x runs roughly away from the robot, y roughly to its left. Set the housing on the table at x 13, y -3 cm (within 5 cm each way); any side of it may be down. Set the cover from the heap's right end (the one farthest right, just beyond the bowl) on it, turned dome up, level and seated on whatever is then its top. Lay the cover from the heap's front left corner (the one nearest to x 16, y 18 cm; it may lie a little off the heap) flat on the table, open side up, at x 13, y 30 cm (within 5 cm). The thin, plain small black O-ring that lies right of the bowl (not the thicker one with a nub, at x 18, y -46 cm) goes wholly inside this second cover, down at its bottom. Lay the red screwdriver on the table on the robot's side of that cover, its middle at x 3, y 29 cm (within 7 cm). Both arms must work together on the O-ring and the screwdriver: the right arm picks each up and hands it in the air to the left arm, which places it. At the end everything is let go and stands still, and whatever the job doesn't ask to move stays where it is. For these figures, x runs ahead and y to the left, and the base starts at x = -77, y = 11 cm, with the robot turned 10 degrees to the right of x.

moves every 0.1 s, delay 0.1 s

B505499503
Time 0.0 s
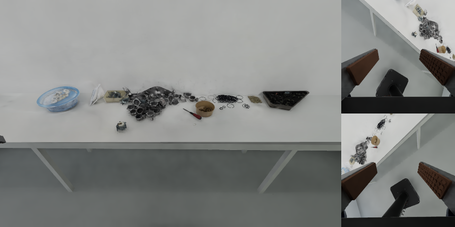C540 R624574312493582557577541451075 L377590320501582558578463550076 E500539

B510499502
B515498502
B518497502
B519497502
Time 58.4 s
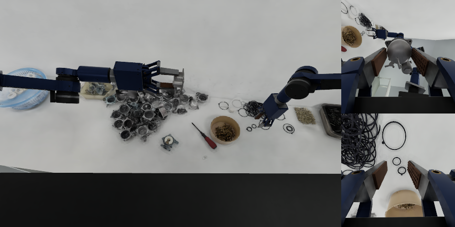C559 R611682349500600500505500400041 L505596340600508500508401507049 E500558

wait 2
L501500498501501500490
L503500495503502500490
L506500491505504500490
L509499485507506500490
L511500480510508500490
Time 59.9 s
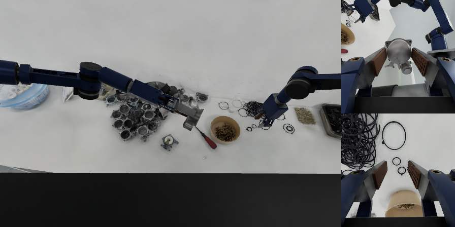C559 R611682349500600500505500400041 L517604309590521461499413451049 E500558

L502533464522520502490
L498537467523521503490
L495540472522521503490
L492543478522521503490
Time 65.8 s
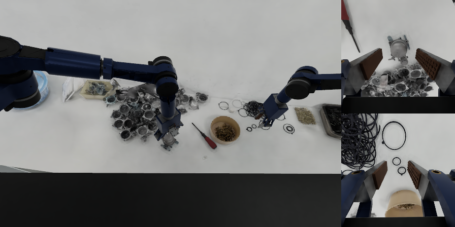C558 R612682349500600500505500400041 L498669323502600501418502443064 E500558

L469508515501497498500
L454511519501496498500
L443513520501495498500
L435513516501495499500
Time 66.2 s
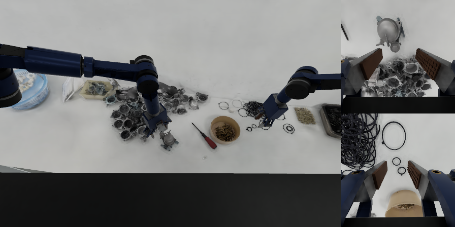C559 R612682349500600500505500400041 L483672330505600502420505440064 E500558

L429512512501495499500
L431510504501495499500
L436507499501496499500
L446505495501497499500
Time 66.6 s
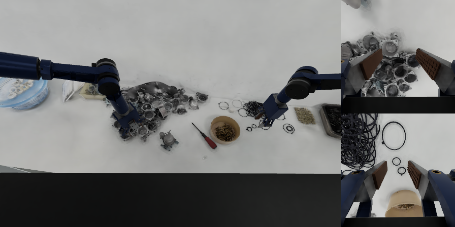C559 R611682349500600500505500400041 L455677333507600504424508435064 E500558

L458503494501497500500
L474501496
L490500499
hold
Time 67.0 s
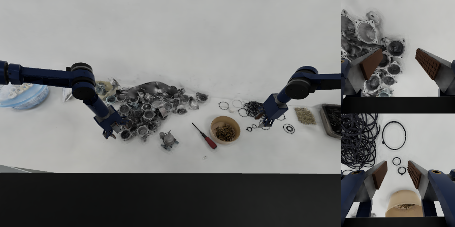C559 R611682349500600500505500400041 L440678331507600506426509433064 E500558

hold
hold
hold
L498505498500499500460
L496511496500499500460
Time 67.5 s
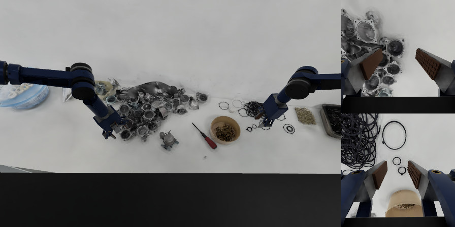C559 R611682349500600500505500400041 L440678331507600506427509433060 E500558

L495512495500499500466
L495512495500499500485
L497509496
L499510498
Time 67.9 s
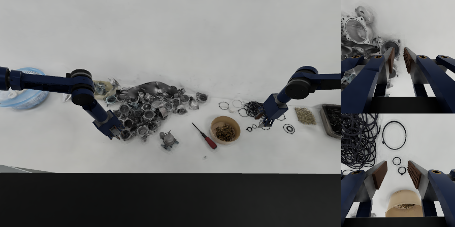C559 R611682349500600500505500400041 L438683329507600506427509432019 E500558

L500513501
L501514500
L501513500
L501509500
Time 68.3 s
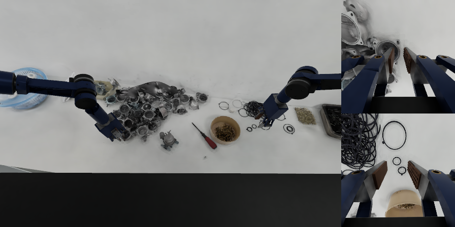C559 R611682349500600500505500400041 L438689329507600506428509432019 E500558

L501505500
L500503500
L500502500500499500481
L500501500500499500481
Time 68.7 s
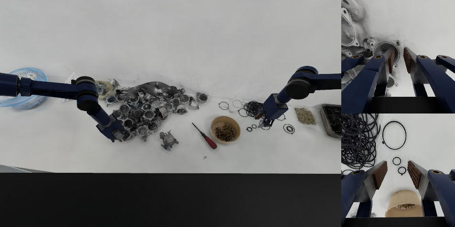C559 R611682349500600500505500400041 L439691329507600506428509431015 E500558

L500500500500500500490
L500500500500500500491
L500500500500500500491
L500500500500500500491
L500498496
L501497492
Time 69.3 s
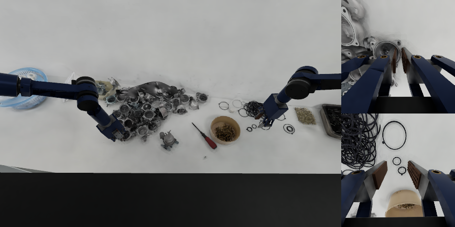C559 R611682349500600500505500400041 L439691329507600506428510431009 E500558

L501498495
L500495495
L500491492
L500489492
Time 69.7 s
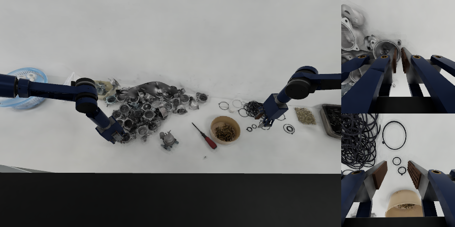C559 R611682349500600500505500400041 L439689325507600506428509431009 E500558

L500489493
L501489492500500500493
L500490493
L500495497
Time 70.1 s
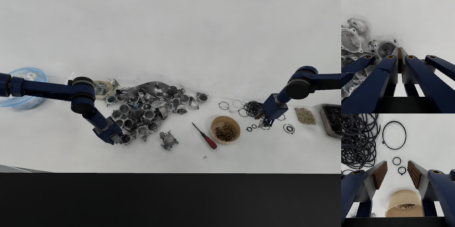C559 R611682349500600500505500400041 L439685322507600505428509431000 E500558

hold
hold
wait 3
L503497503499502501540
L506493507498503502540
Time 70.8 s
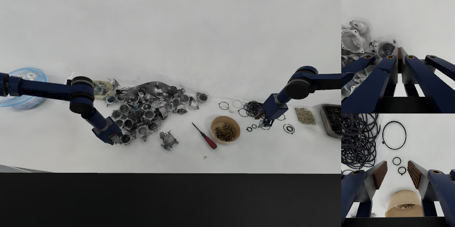C559 R611682349500600500505500400041 L439683322507600505428509431003 E500558

L507491509498503502540
L507492509498504502539
L508492509499504502526
L508491509499503503514
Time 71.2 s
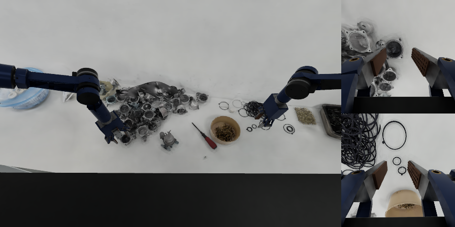C559 R611682349500600500505500400041 L442680325504600502424504435056 E500558

L506494507499502502500
L503498503500521500500
L500499501500541500500
L500500500500544501500
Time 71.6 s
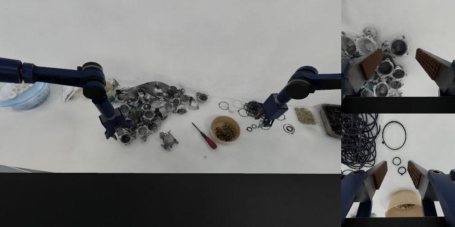C559 R611682349500600500505500400041 L444678327502600501410502457065 E500558

L500500500501543500500
L500500500501543500500
L500500500500543501500
L501500500500543500500
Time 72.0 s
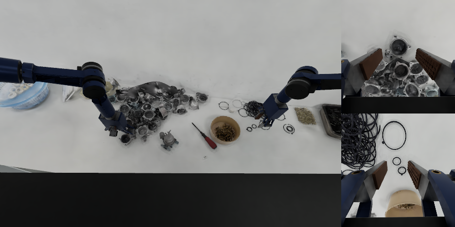C559 R611682349500600500505500400041 L443678327501600501403501525065 E500558

L500500500501544500500
L500500500500523500500
L500500500500503500500
hold
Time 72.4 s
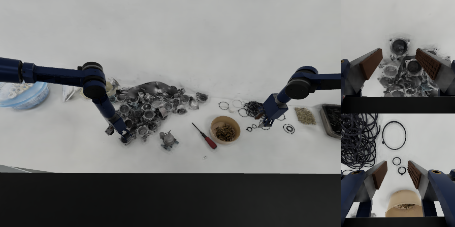C559 R611682349500600500505500400041 L444678327501600501425501566065 E500558

hold
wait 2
L500506500
L499512500
L499513499
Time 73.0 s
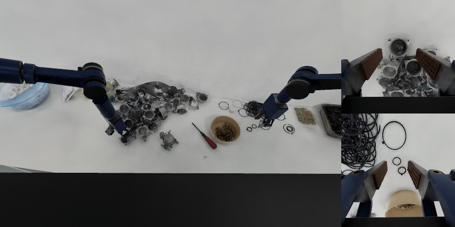C559 R611682349500600500505500400041 L443680328501600501424500566065 E500558

L499514499
L499512499
L499512499
L500513499
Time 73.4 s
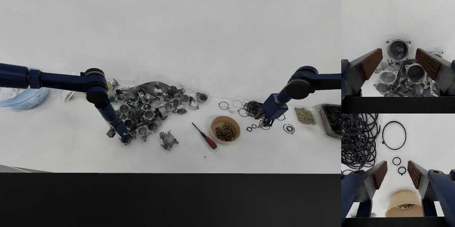C559 R611682349500600500505500400041 L443686328501600501424500566065 E500558

L500514499
L500514500
L500508500
L500504499
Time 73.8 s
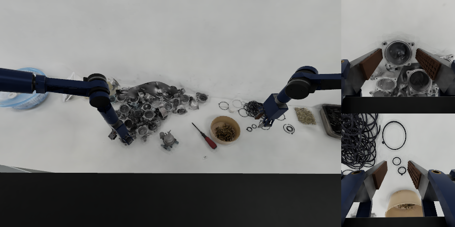C559 R611682349500600500505500400041 L443690328501600501424500565065 E500558

L500504500
L500502500500500500460
L500500499500500500460
L500500500500500500460
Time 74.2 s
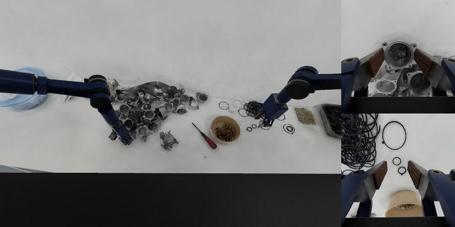C559 R611682349500600500505500400041 L443692328501600501424500565055 E500558

L500500500500500500460
L500500500500500500460
L500498500
L500495500
L500491499
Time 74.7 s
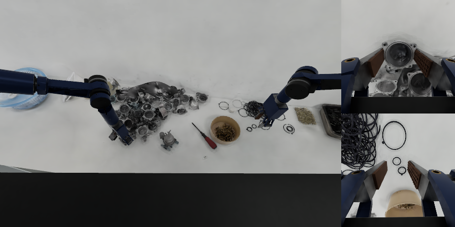C559 R611682349500600500505500400041 L443691327501600501425500566055 E500558

L500487498
L500486498
L500487498
L500487498
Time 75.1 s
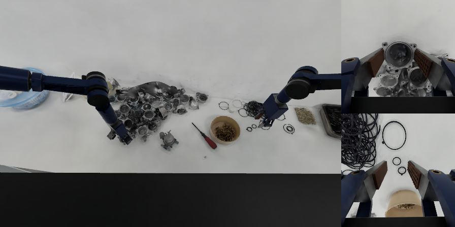C559 R611682349500600500505500400041 L443686326501600501425501566055 E500558

L500486497
L501489498
L500490499
L500488498
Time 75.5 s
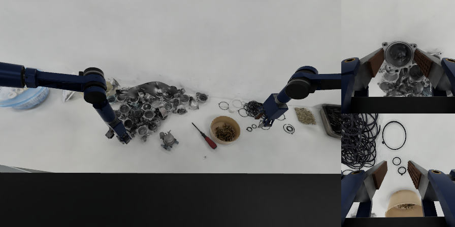C559 R611682349500600500505500400041 L443680325501600501425501566055 E500558

L500487498
L500486498
L500486497
L500487497
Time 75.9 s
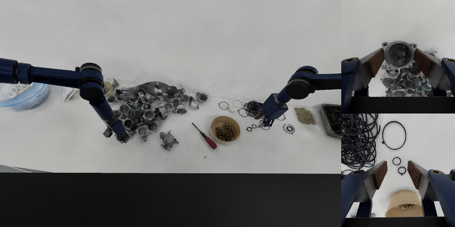C559 R611682349500600500505500400041 L443675324501600501425501566055 E500558

L500490499
L500496500
hold
hold
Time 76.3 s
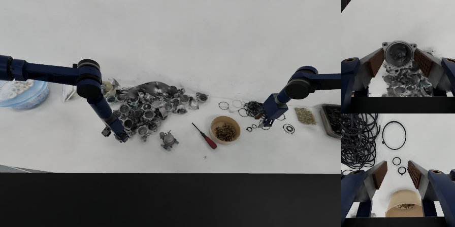C559 R611682349500600500505500400041 L443672323501600501425500566055 E500558

hold
L483510500500493499490
L443530497500479499490
L411541489499471500490
L418533485499477502490
L459514491499490502490
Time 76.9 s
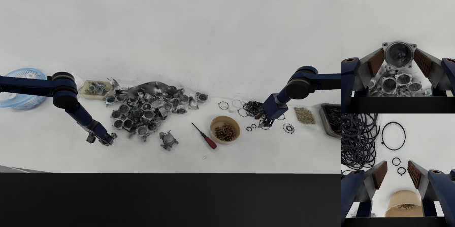C559 R611682349500600500505500400041 L419684321502600501409502540055 E500558

L491502497
hold
hold
hold
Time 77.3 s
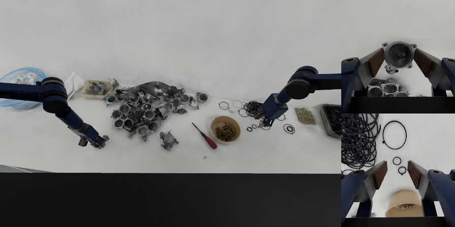C559 R611682349500600500505500400041 L413686319501600501407501536055 E500558

L500506500
L500512499
L500514499
L500509500
L500504500
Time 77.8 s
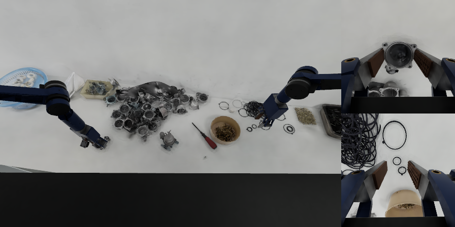C559 R611682349500600500505500400041 L413690320501600501407501536055 E500558

L500503500
L500503500
L500503500
L500502500500500500514
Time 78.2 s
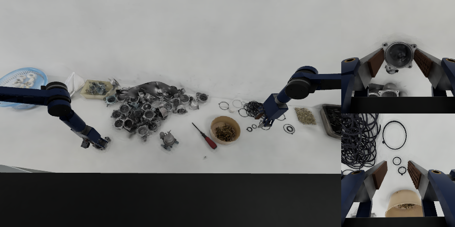C559 R611682349500600500505500400041 L413691320501600501407501536055 E500558

L500501500500500500511
L500500500500500500509
hold
hold
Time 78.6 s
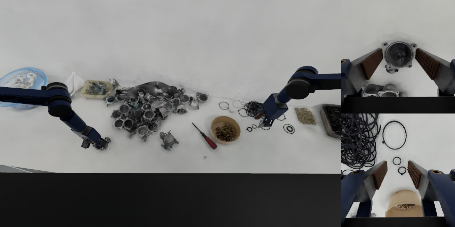C559 R611682349500600500505500400041 L413692320501600501407501536063 E500558

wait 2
L500494500
L500488500
L500486501
L500486500
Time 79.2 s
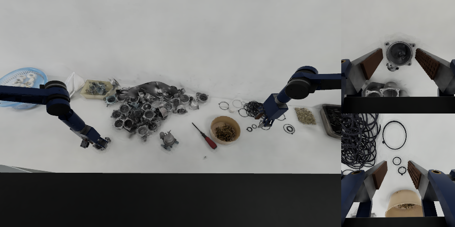C559 R611682349500600500505500400041 L413689319501600501407501536063 E500558

L500486500
L500486501
L500487501500500500464
L500487501500500500464
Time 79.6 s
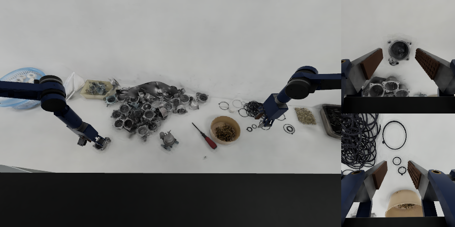C559 R611682349500600500505500400041 L413683319501600501407501536059 E500558

L500490501500500500473
L500496501501500500493
hold
hold
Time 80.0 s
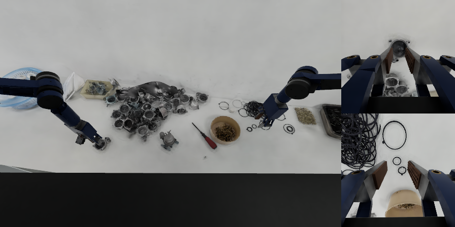C559 R611682349500600500505500400041 L413680319501600501407501536026 E500558

hold
hold
L514496501500499497500
L553484504500495488500
L596466507500490478500
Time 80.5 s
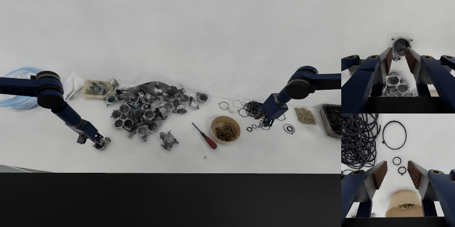C559 R611682349500600500505500400041 L419678320506600501406505533026 E500558

L624446505498488471500
L635427500496488467500
L628416493493487468500
L607416488491489472500
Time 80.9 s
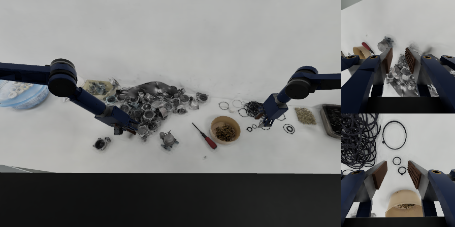C559 R611682349500600500505500400041 L472652321549587502413548513026 E500558

L580429486492493478500
L544457490495496488500
L516484496499499496500
L503497499
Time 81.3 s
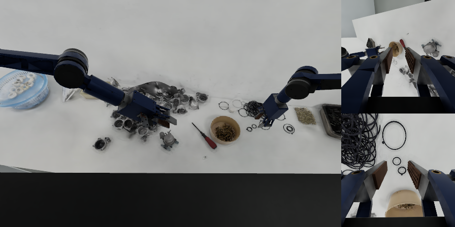C559 R611682349500600500505500400041 L501627317570571501429570499026 E500558

hold
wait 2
R501509501
R503525502
R503528500
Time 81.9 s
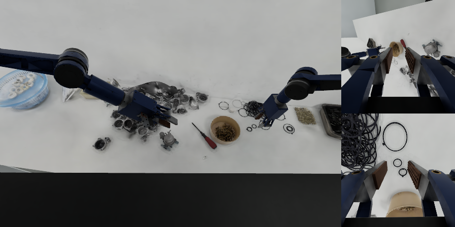C559 R612685350500600501504501400041 L501627317571571501429571499026 E500558

R501514498
R500503499
hold
hold
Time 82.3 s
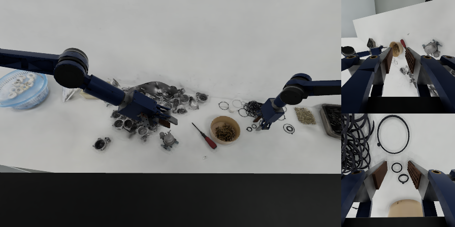C559 R613691349500600500504500400041 L501627317571571501429571499026 E500558

hold
R498504501
R497508501
R498505501500500500495
R499501500500500500495
R500500500500500500489
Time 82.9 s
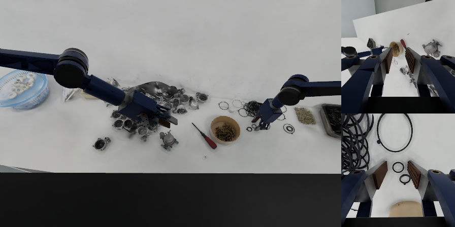C559 R612693350500600500504500400039 L501627317571571501429571499026 E500558

R500500500500500500489
R500500500500500500489
R500500500500500500489
R500499500500500500489
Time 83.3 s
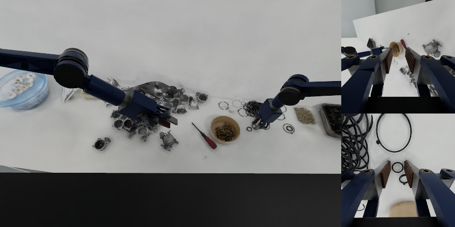C559 R612693350500600500504500400026 L501627317571571501429571499026 E500558

R501499500500500500489
R501499500500500500489
R499499500500500500495
R500499500500500499495
